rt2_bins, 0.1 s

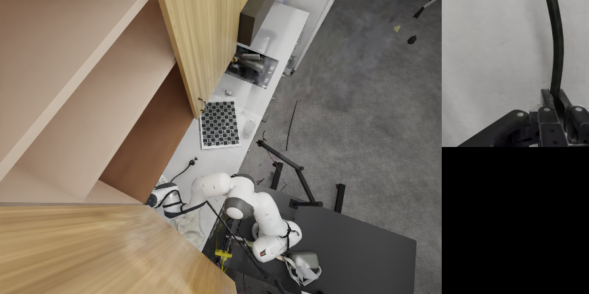R 721 1 76, 24 -11 -97, -84 48 -26, 9. Camera 317 -65 1337, 10 -28 -96, -94 -35 0

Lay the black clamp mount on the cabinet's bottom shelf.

0 112 126 141 137 127 141 255
